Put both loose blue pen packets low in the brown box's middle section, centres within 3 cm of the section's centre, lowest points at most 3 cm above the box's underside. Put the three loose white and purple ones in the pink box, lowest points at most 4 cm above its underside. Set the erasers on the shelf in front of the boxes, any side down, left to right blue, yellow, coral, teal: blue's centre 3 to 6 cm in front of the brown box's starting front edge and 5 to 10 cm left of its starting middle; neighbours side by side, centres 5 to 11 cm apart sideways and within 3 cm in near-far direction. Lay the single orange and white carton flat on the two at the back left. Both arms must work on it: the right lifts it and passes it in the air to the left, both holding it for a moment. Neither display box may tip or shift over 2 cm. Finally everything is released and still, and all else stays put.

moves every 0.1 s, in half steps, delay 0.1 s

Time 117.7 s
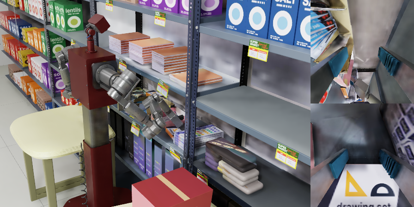C522 R545764784556581518531500405062e504716708 L480735854596500528500400501061e351732864

R471502486499510502500
R471502486499510502500
R471504486502510501500
R477504487502508501500
R475504486499510502500
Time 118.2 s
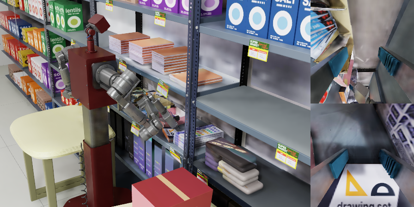C522 R538764780557581514523501403062e500719709 L480735854596500528500400501061e351732864

R473502487499512502500
R473502487499510502500
R471502486500510500500
R471502486500510500500
R474504488499510502500
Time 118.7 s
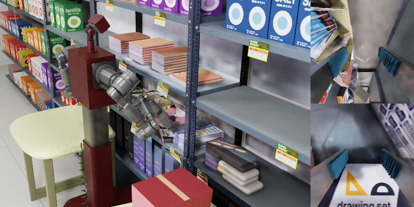C522 R532764777559581509514500401061e497721710 L480735854596500528500400501061e351732864

R476504489501506503500
R476502489
R482504491
R491504496
R496502499
